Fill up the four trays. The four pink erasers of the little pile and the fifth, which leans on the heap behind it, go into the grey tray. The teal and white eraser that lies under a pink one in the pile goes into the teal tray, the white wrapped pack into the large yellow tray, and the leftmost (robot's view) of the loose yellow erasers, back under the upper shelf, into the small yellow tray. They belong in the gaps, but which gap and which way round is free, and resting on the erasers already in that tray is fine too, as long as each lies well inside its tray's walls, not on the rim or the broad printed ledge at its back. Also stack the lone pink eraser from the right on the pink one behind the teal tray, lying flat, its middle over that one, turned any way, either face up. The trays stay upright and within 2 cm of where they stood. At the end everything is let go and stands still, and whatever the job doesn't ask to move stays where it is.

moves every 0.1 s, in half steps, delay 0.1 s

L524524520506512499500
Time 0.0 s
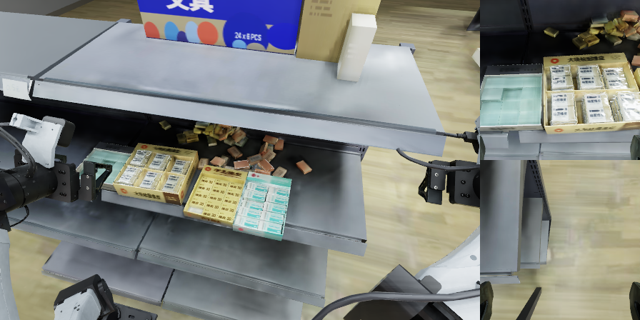C546 R593596319513586550597499475098 L424595337518551584597503477098

L549548541512524501500
L572574557510528497500
L573568567510518497500
L577538578513488495500
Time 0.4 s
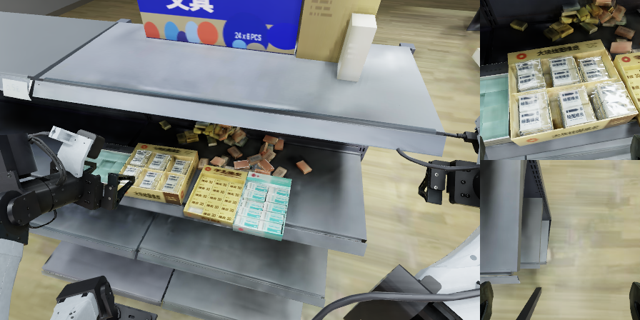C546 R593596319513586550597499475098 L434607342533553578592501460098

L578514586515462492500
L603482583519456486500
L613464582520452482500
L628470573518458482460
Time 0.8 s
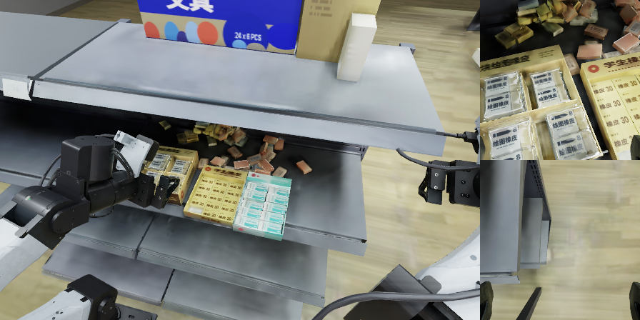C546 R593596319513586550597499475098 L453615348537554575589502455098

L638470566514462482460
L637476560511466487476
L634486554505468491500
L628492551499470494500
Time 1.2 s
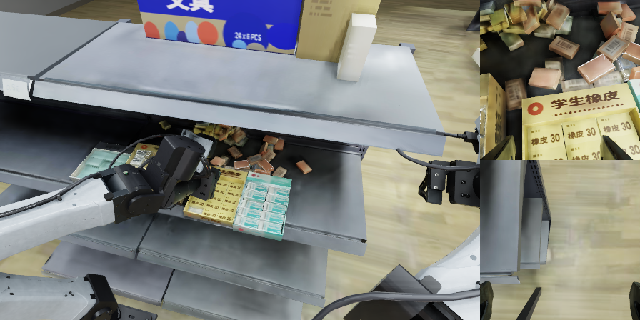C546 R593596319513586550597499475098 L483621357528557577593504463056

L626500547494474499500
L609508537486478501500
L593516526480484504500
L562522519476488505500
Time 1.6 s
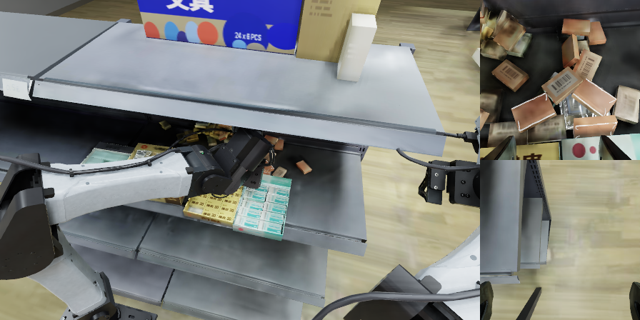C546 R593596319513586550597499475098 L506623365522561576596502471056

L542526516474492505500
L517522504481494506500
L502516496487496505500
L493510493492498505500
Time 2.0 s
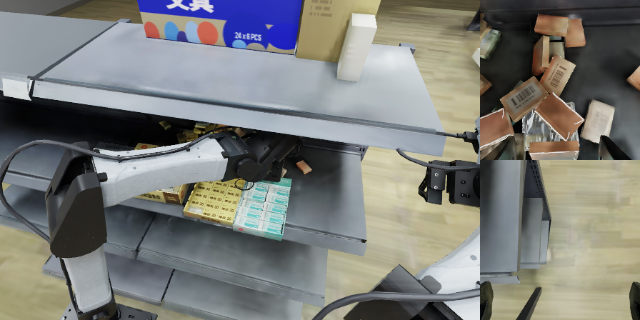C546 R593596319513586550597499475098 L515626367520568571596500473056

L493504495494498503500
L496502498
hold
hold
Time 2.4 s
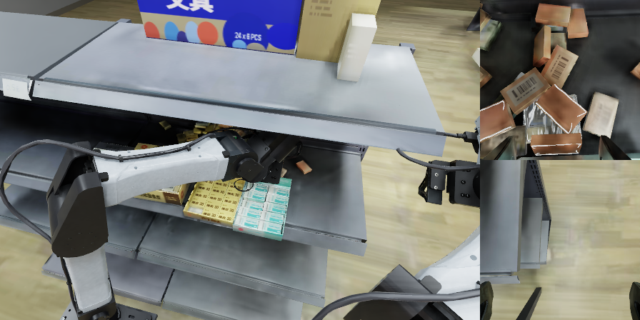C546 R593596319513586550597499475098 L515627366518570569596501473056

hold
hold
hold
hold
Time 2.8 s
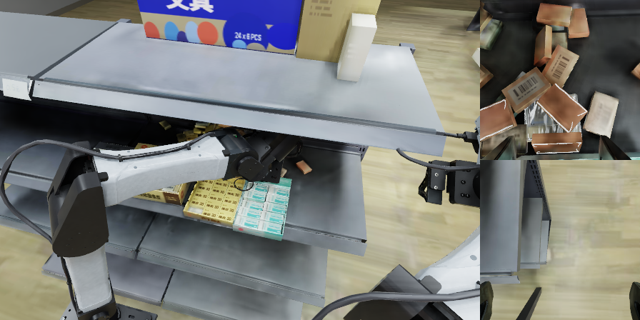C546 R593596319513586550597499475098 L514627366518570569597501474056

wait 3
L500504500498500500500
L498510500492500503500
L498516500488500503500
L496522498486500503500
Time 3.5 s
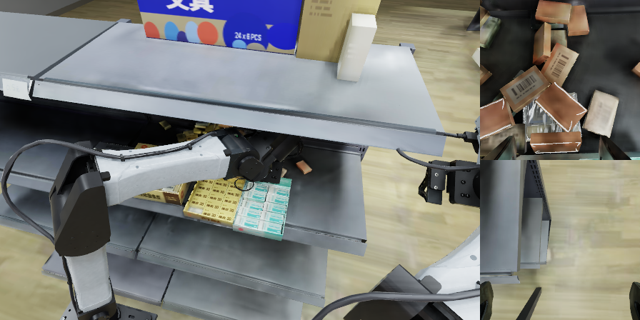C546 R593596319513586550597499475098 L515627366518571568597501474056

L494526497484500504500
L493520495486500503500
L496518498486500503500
L498518500486500503500
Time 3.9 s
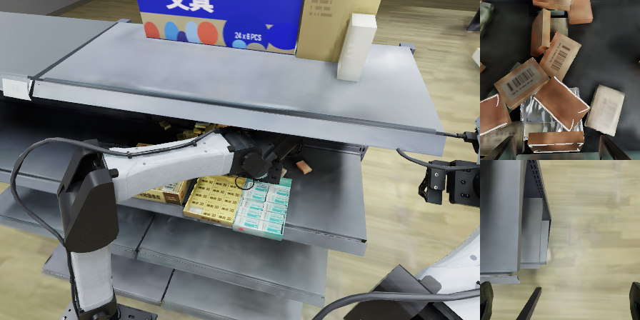C546 R593596319513586550597499475098 L515630366517576563597501474056

L498520502486500503500
L496522502485500506500
L496524502483500506500
L496520500487500505500
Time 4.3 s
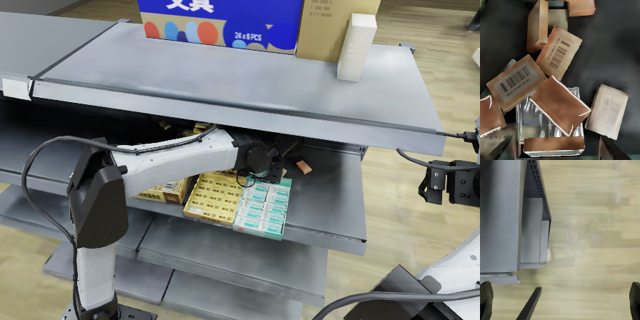C546 R593596319513586550597499475098 L515632367515580558597500474056

L496518502487500505500
L496518502488500505500
L496514504490500503500
L494510503494498503500
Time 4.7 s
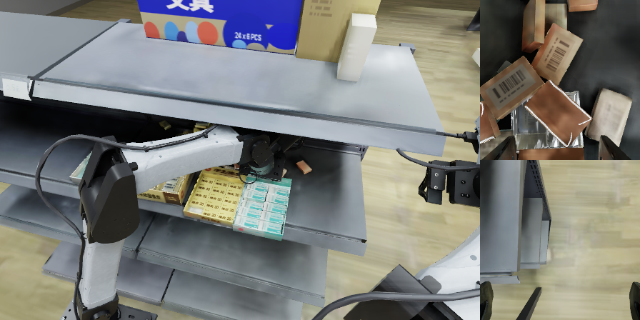C546 R593596319513586550597499475098 L516634369514583554597500474056

L496504502498498500500
hold
hold
hold
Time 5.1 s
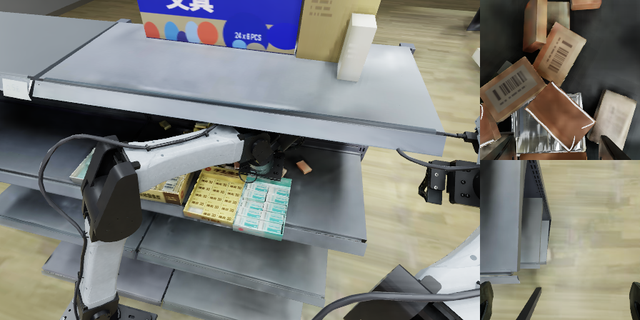C546 R593596319513586550597499475098 L516634369514583553597500475056

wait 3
L498502500500500502469
L498502500500500502469
L498502498500500502484
L498502498500500502486
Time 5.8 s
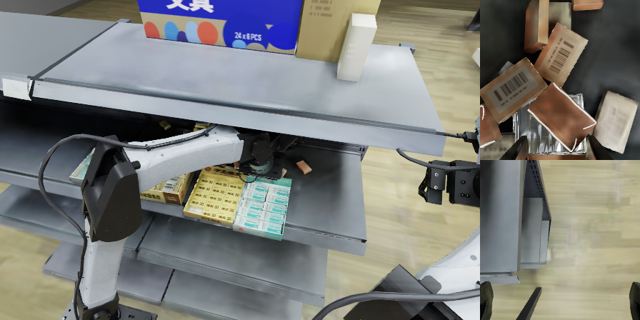C546 R593596319513586550597499475098 L515634369514583553597500475039

L498500498500500500486
L498500500500500502486
L505468508526500495490
L512436515549500489490
L505416513559498486490
L502396516563498483490
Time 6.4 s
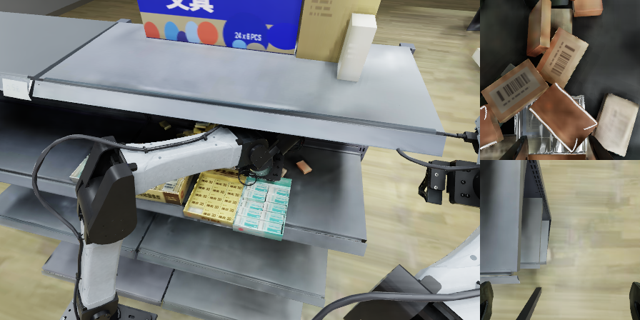C546 R593596319513586550597499475098 L515634370514579560597502476039

L482376522566496479490
L462366524568494475490
L427378518564498475490
L406392508558504476490
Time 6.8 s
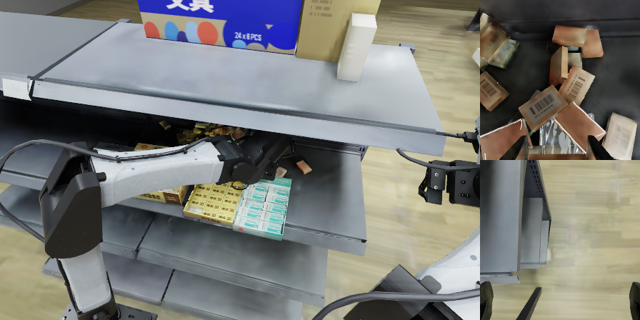C546 R593596319513586550597499475098 L512626371517563576597503477039

L377412501550506483490
L360418503547506485490
L355432499539510490490
L356446493531512493490
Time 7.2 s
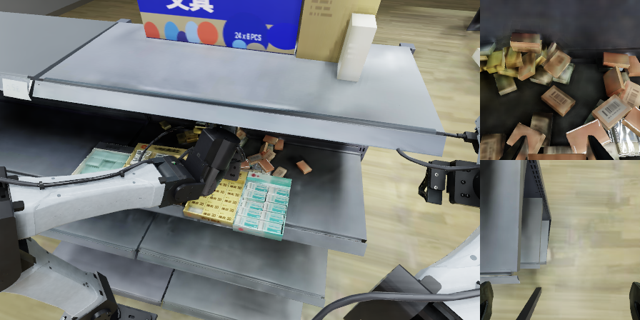C546 R593596319513586550597499475098 L487618370519543588597502478039

L362468487518516496490
L365488480506520501490
L373488479498524502490
L381490477492528503490
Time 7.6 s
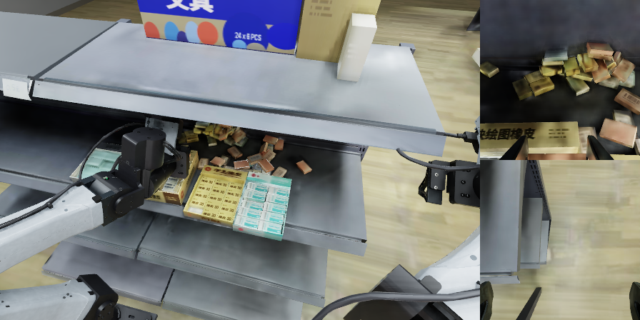C546 R593596319513586550597499475098 L462614371518536592598501480039

L387510478482530504490
L391530477474532505490
L393530479470532505490
L395518479472530505490
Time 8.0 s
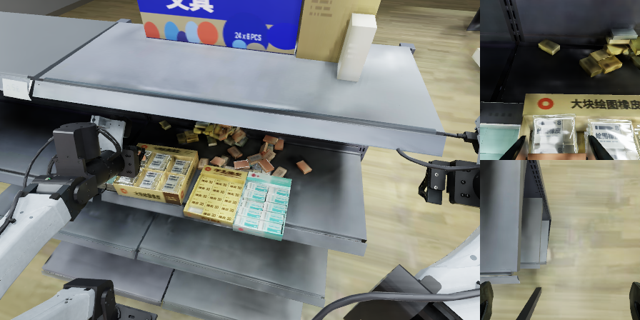C546 R593596319513586550597499475098 L429618370515547587599500484039

L401514480471526507490
L405518480469522509490
L425532476453518513490
L441544472442512518490
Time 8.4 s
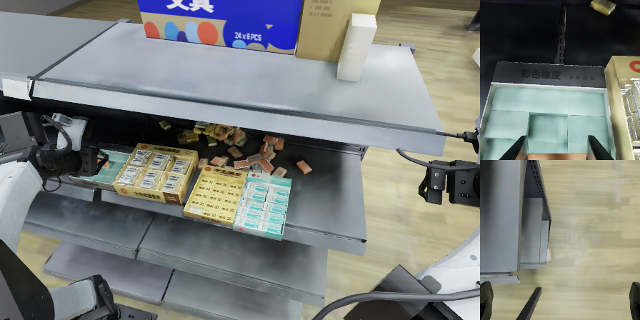C546 R593596319513586550597499475098 L405622369513565575599498484039

L467544473438508519490
L477544472438502519490
L495532487457504513490
L506520503478506504490
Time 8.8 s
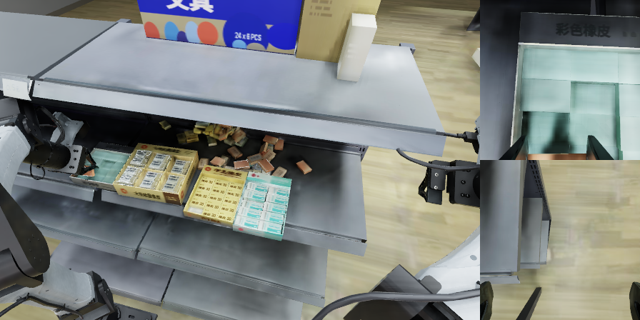C546 R593596319513586550597499475098 L397628368509583555599500484039

L510508503492506501490
L510498503500506500490
L512498503500506500490
L512498503500506500490
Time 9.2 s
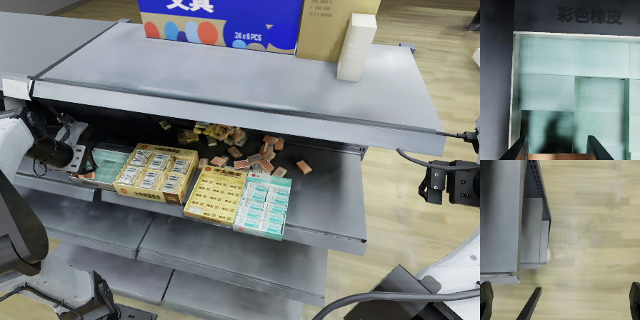C546 R593596319513586550597499475098 L397631368507588546599501484039

L510498503500506500490
L510498503500506500490
L510498503
L510498503
L508498501
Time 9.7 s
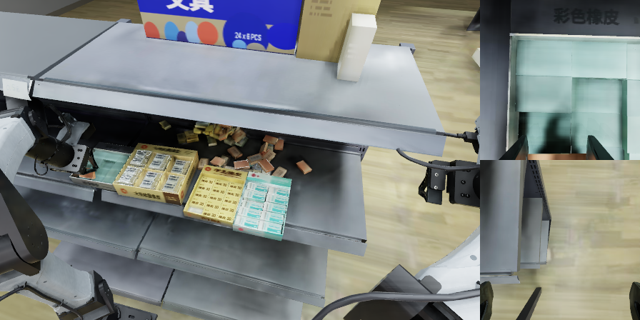C546 R593596319513586550597499475098 L397631368507589546598501483039

L506498501
L504498500
hold
hold
hold
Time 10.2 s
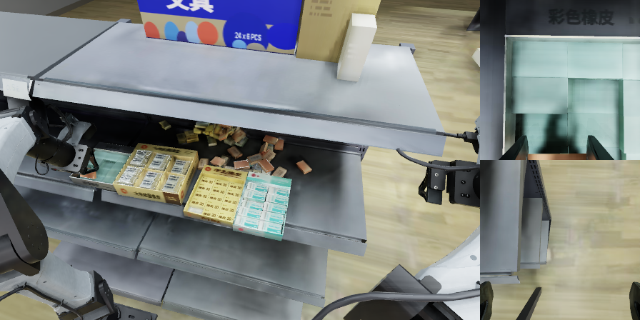C546 R593596319513586550597499475098 L398631368508589545598501481039

hold
hold
hold
L500498502502500500514
L500498502502500500511
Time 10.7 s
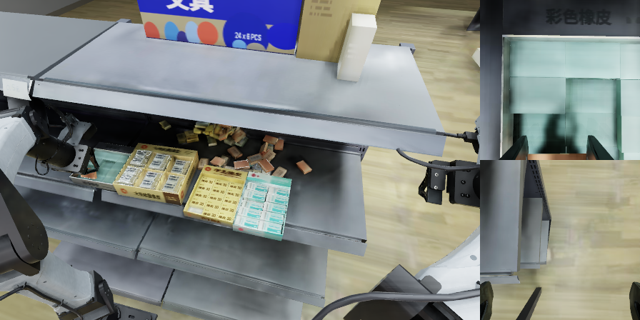C546 R593596319513586550597499475098 L398631368508589545598500481040

L498498502502500500508
hold
hold
hold
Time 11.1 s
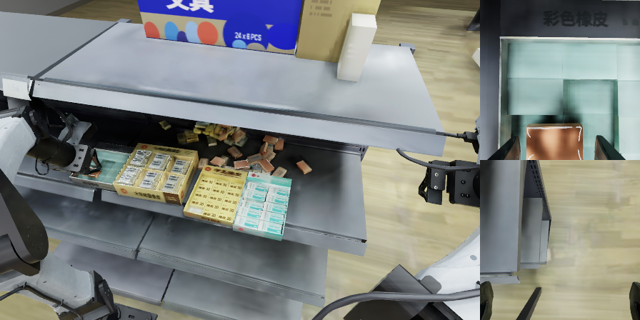C546 R593596319513586550597499475098 L399631368509588546598500481050

L498470504520500498500
L499440510541500492500
L512418517565504487500
L518408520581508485500
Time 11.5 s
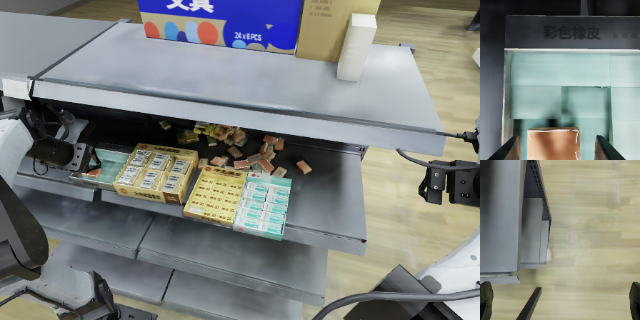C546 R593596319513586550597499475098 L399627369511583554598499480050

L555426522575518484500
L581440524565524483500
L611454524551532485500
L633462524543538485500
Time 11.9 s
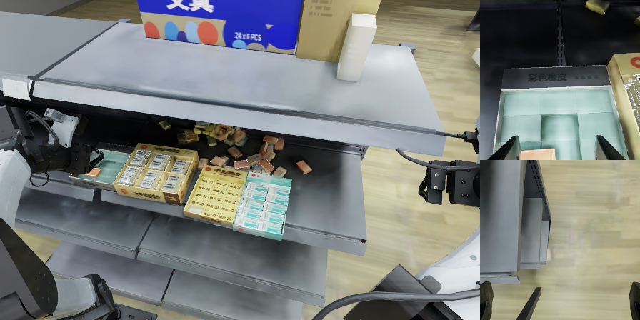C546 R593596319513586550597499475098 L407619370522560577596500473050

L648480528531540487500
L650496530521538490500
L658490533517538492492
L659478535517538494492
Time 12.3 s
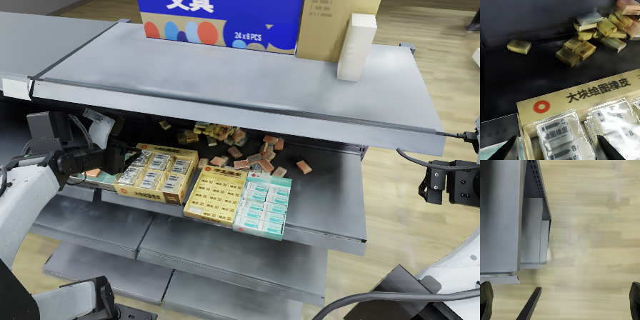C546 R593596319513586550597499475098 L433617373545548575586499448048

L660486533512540499500
L660492531508542501500
L662500527503544506500
L661508521499544510500
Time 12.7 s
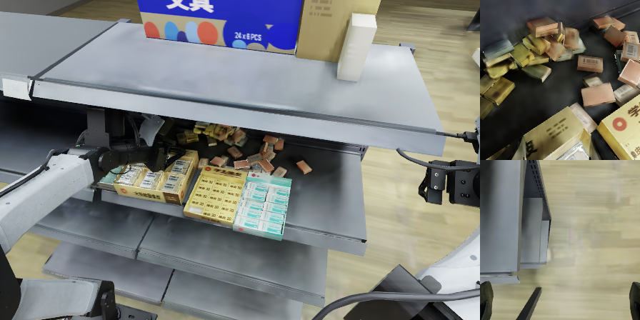C546 R593596319513586550597499475098 L463619375566547558567499425043

L659518517497544512500
L656526513498544514500
L632536514496538517500
L612542514494532519500
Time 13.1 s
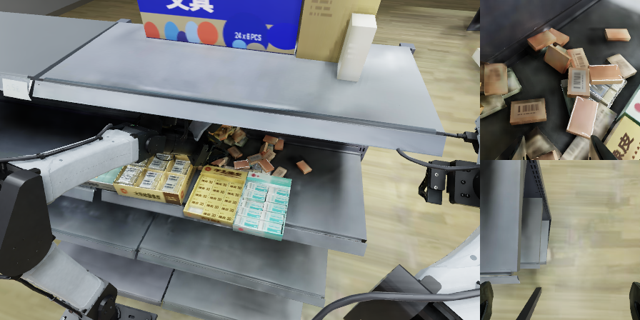C546 R593596319513586550597499475098 L491622377577552536543499410043

L576542516492520521500
L552544515492512521500
L523532508494504517500
L504524504497500512500
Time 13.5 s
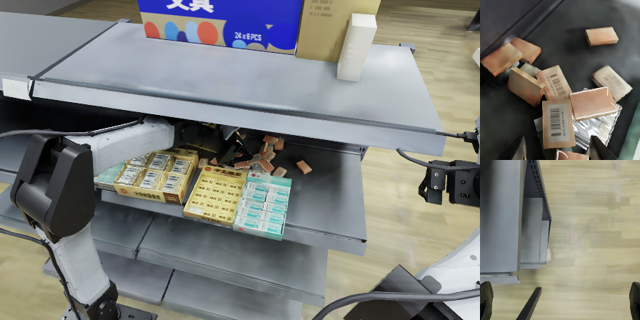C546 R593596319513586550597499475098 L506628379577560524531498405043

L496514502499498508500
L496508504
L499506506
L501504506
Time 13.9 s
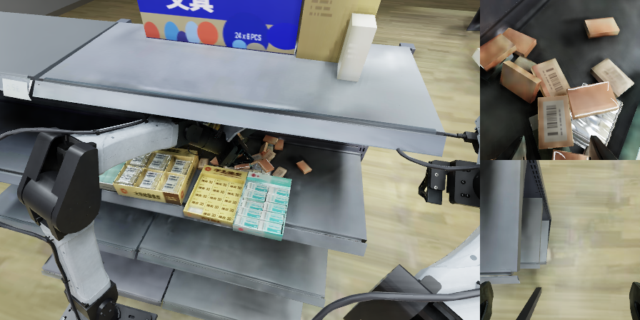C546 R593596319513586550597499475098 L506630379575562522531497405043

L501502506
L500504504
L500504502
hold
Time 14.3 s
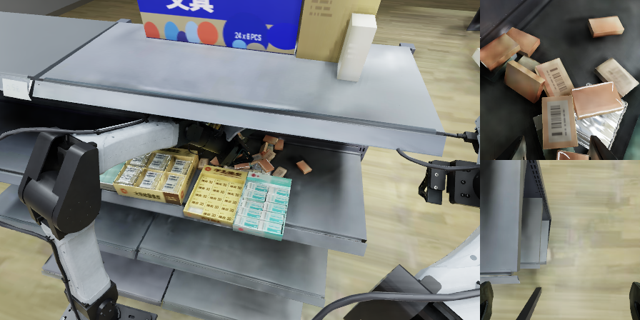C546 R593596319513586550597499475098 L506630380574563523531498405043

hold
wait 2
L502506502496496504500
L500512502495490509500
L500518504491486513500
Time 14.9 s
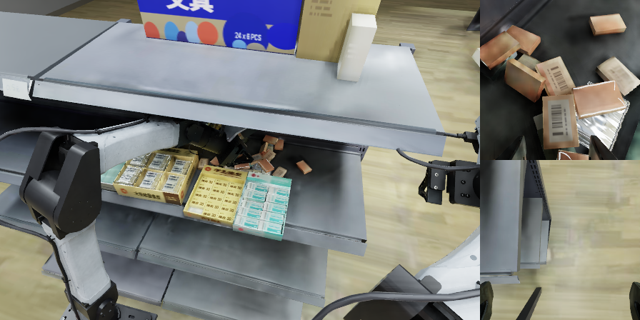C546 R593596319513586550597499475098 L506631380573564524532499405043

L498520504490482515500
L495520507490480515500
L498518504491484511500
L502516504495490507500
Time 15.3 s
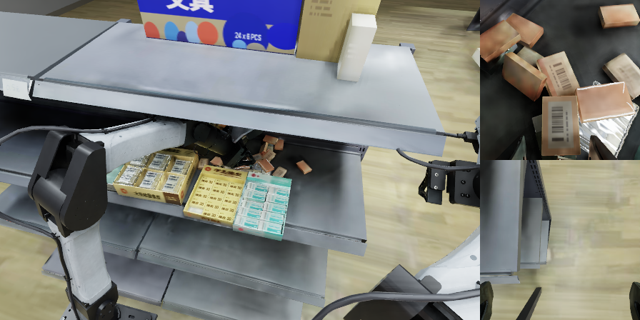C546 R593596319513586550597499475098 L507633380567570526537499407043

L507512505496496504500
L509510505
L511508505
L508508503498498502500
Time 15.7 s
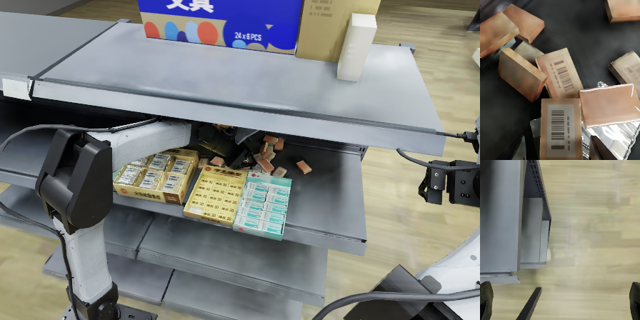C546 R593596319513586550597499475098 L508635381565572526538499408043

L506502503
L504496502500500498500
L500496500
hold
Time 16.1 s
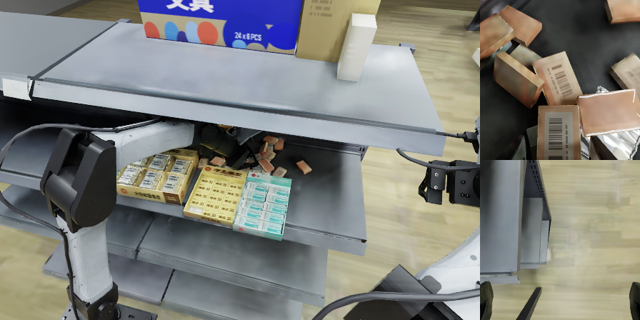C546 R593596319513586550597499475098 L509636381564572526538499407043

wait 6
L500498500498500498468
L500498500500500498468
L500498500500498500483
L500498500500498500486
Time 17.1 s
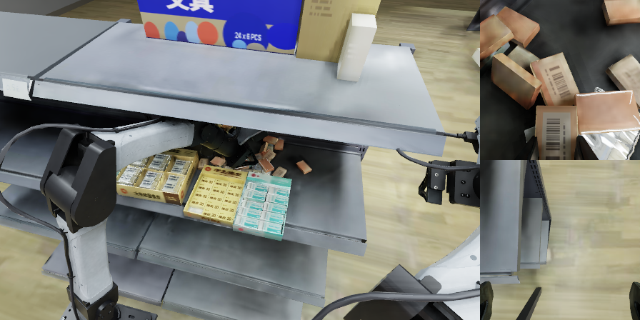C546 R593596319513586550597499475098 L510636380565572525537498407025

L498498502500498500486
L496498502500498500486
L499468506506500485490
L499438510511500469490
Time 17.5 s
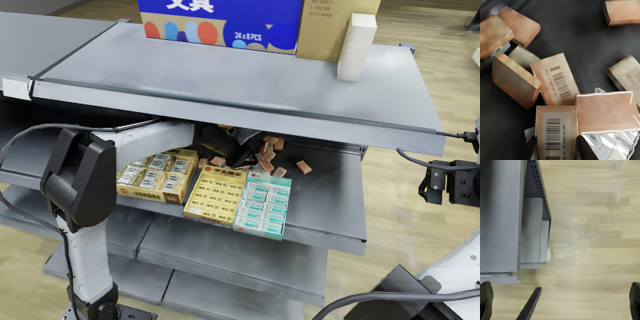C546 R593596319513586550597499475098 L510636381565572525538498407025

L495418507516500462490
L489400509522498459490
L472398503526492463490
L453406497524488465490
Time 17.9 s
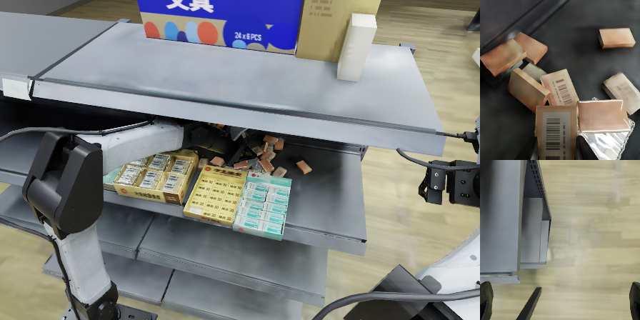C546 R593596319513586550597499475098 L508628381574560530539497408025

L410428487517478474490
L380442485514470480490
L355454475512466485490
L346464468512466485490
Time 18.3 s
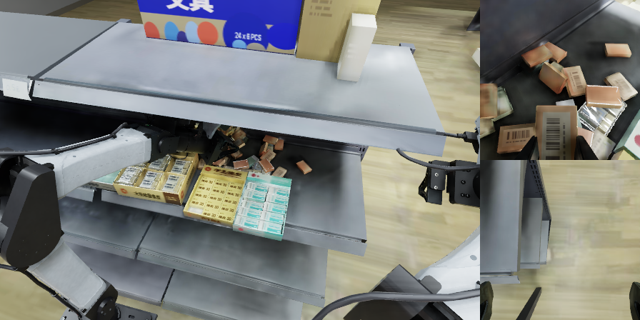C546 R593596319513586550597499475098 L493620378576549543550498414025

L341480461509468489490
L341494457503468494490
L344500454500470498490
L346506450494470503490
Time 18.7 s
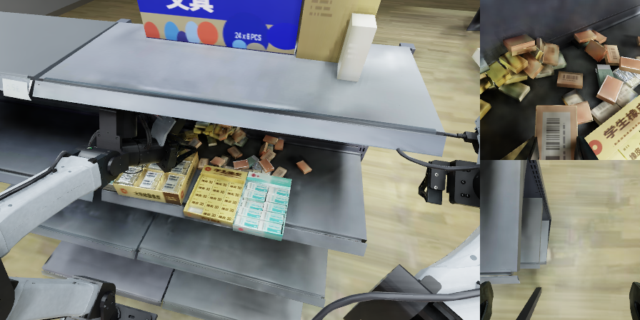C546 R593596319513586550597499475098 L464616373567543561568498427025

L348516450483472510490
L350526448473472513490
L352542447462472522490
L351542445457472529490
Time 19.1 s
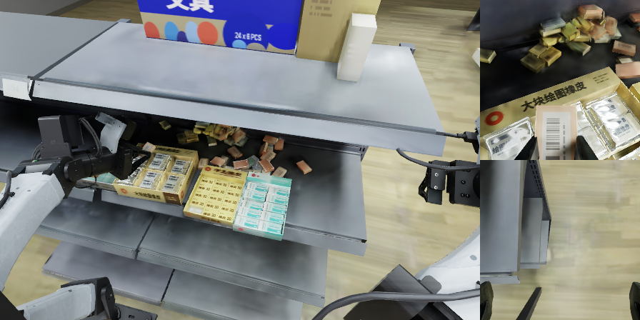C546 R593596319513586550597499475098 L436617367549549572584497445025

L374554453455476531490
L391572459451480531490
L435572479468490523490
L462554498488496515490
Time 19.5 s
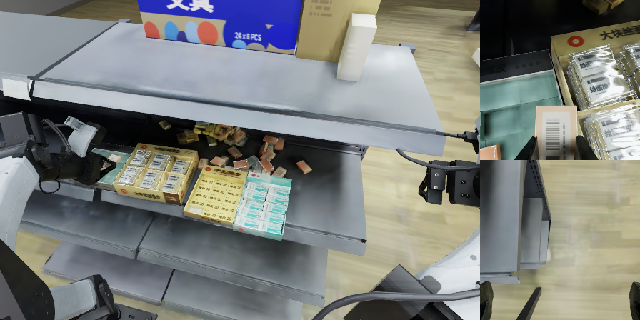C546 R593596319513586550597499475098 L415624363531567567591498460025

L484540500497500508490
L494542497496500502490
L496530496
L494520497
